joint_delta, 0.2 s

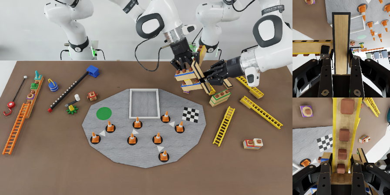R joints 15 17 40 -113 -51 160 -60, 420 198 200, 45 45 -77, 27 75 60, 33. L joints 2 -2 -4 -119 -46 96 -52, 476 232 237, -23 -71 -67, 93 -37 7, 31. Camera 1055 -45 890, -59 4 -81, 3 100 3

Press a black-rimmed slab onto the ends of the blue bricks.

R505510508532504492478467 L487497486487523510482469
